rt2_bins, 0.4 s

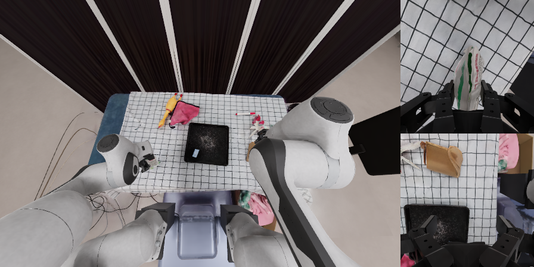R 330 -254 323, -1 -1 -100, -100 3 1, 85. L 312 285 124, -2 -1 -100, -89 -46 2, 34. Camera 194 -15 852, 38 1 -92, 3 -100 0

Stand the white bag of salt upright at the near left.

0 128 128 128 128 128 128 0 128 128 120 128 128 128 254
